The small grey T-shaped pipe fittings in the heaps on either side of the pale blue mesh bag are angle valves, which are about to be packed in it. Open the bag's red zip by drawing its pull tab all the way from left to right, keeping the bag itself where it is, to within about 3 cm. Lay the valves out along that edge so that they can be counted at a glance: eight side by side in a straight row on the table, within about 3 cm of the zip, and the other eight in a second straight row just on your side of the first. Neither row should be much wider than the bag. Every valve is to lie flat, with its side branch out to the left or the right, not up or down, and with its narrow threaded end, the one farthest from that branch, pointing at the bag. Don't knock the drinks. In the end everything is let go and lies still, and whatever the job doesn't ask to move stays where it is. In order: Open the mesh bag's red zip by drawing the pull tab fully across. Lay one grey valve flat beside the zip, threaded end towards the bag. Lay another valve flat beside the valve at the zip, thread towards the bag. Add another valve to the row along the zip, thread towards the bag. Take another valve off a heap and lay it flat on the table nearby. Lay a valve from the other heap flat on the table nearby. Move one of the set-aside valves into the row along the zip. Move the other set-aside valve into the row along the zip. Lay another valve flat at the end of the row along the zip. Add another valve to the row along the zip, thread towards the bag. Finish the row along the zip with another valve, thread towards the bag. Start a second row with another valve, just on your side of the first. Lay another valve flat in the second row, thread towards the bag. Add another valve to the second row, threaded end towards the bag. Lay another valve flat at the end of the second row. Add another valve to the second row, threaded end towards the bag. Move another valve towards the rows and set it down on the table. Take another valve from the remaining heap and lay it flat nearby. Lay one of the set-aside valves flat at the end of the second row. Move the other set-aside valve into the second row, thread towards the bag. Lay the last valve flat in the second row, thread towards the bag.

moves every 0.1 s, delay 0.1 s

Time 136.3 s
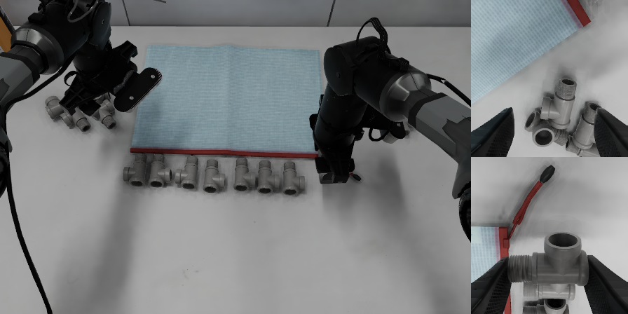C562 R536662331501600494498494400053 L447661360495599510436504423060

R498496497 L498503499498503501500
R498496497 L498504498
R498495498 L499504498
R498495499 L500504498
R498495499 L500503498
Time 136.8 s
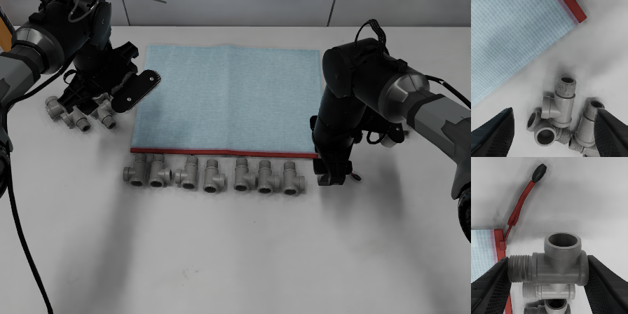C562 R536662331501600493494493400053 L446661360494599509433503426060

R498495499 L500502499
R499496499
R499496500
R500496501
R500497501
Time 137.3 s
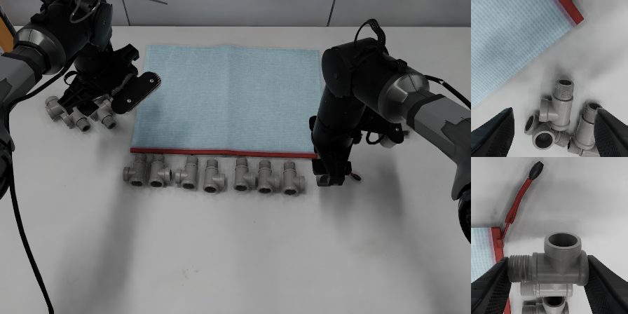C562 R535661330501600493494493400053 L446662359494599508433502426060

hold
hold
hold
hold
R500507500501500502490 L498500499501494498486
R500514500502499503490 L497500499502488496486
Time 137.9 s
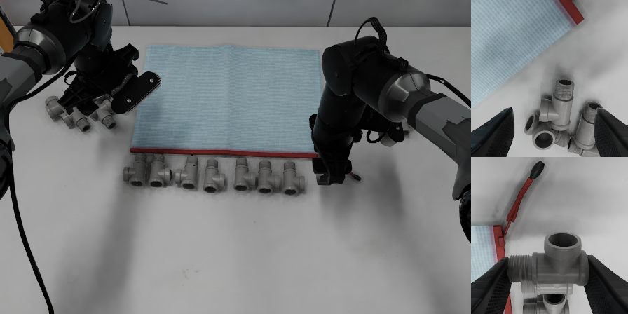C562 R535661330500600493494493400053 L446662359494599508433502426057

R500522501502499503490 L494499497504473491493
R500527502502499503490 L493497497506460487500
R501527502 L491495497507449483500
R502527501 L491495498507443480500
R503521501 L490496497505440479500
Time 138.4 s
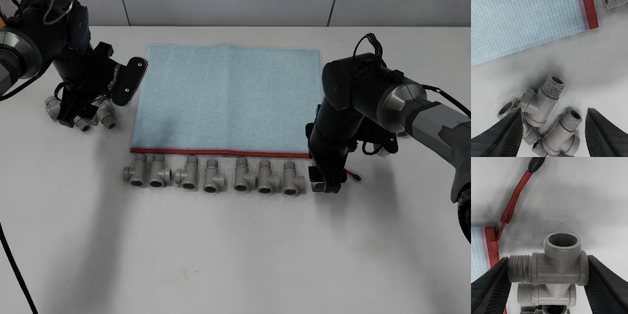C562 R534667330497600495495495400053 L442662357502599510473511404047

R503516501 L490496498504440478500
R503512501 L491495497501440477500
R504511501 L491494498499440476500
R504510501500500500514 L491494498497440475500
R504510500500500500507 L490494498495440475500
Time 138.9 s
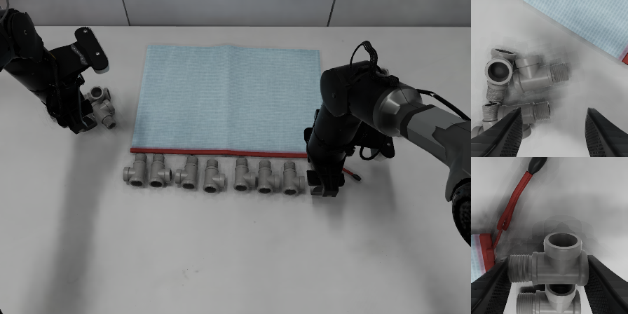C562 R534670330497600496495495400054 L437662355517597518555506417047

R503509500 L490494498493441474500
R504509500 L490494498491441474500
R503500500 L489494498488442473500
R502490501 L489494498486443473500
R503472503500498500500 L488493498484444473500
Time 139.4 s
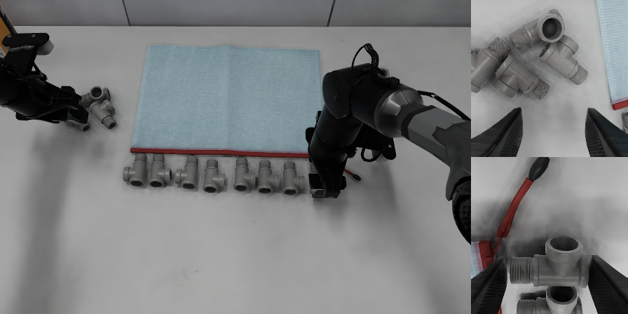C562 R535671330496600496495495400060 L432661353532592524595471485047

R505455505500495500500 L489493497482446472500
R517456512503481501500 L491494497483453474500
R528466517505469502500 L493494496484460477500
R542481524507454502516 L497496497489473484500
R550490529508444502516 L500497497493483490500
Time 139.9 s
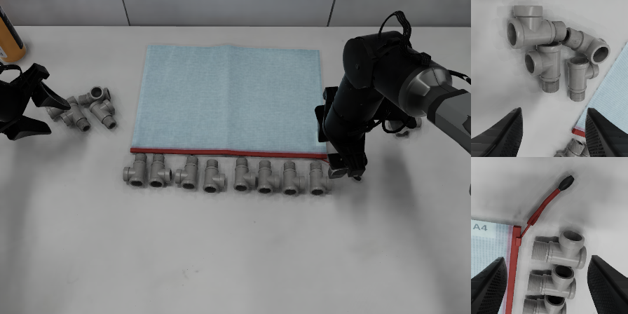C562 R540659335494600498518499402064 L427660353543586528567449553047

R554493533510438501508 L501498498496492495500
R555496533511436499500 L502498499498496497500
R555498532511436498500 L502497499499498498500
R554499533511436497500 L502498500
R548499530510443497500 L501498500
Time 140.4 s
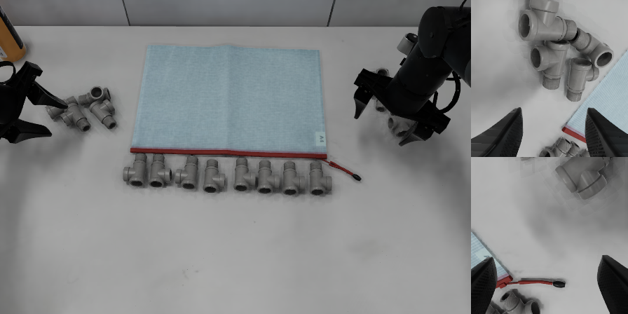C562 R563658348489599506585513449075 L427660352545585528559448562047

R541498525509450496500 L501498500
R527498515506466497500
R515498508503479498500
R506498503501491499500
R502498501500496499500
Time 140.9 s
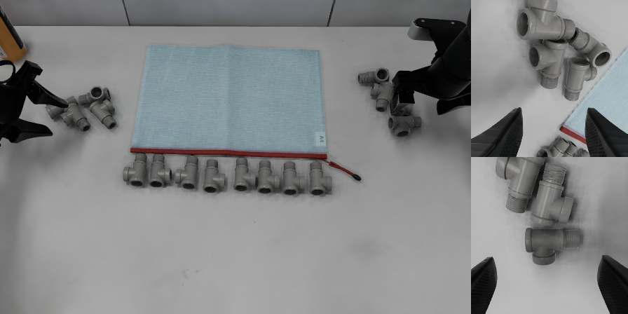C562 R577658356487599509599513501075 L427659352546584528558448562047

R500498501
R500498501
R500498501
R500497500
R500498500
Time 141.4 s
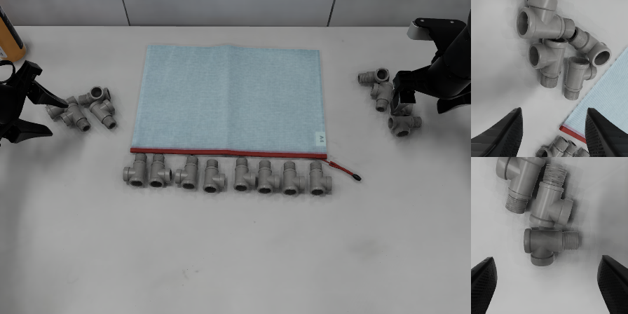C562 R577658357487599509599513503075 L427659352546584528558448562047

hold
hold
hold
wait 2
L501500502499499503486
L502500503497499506486
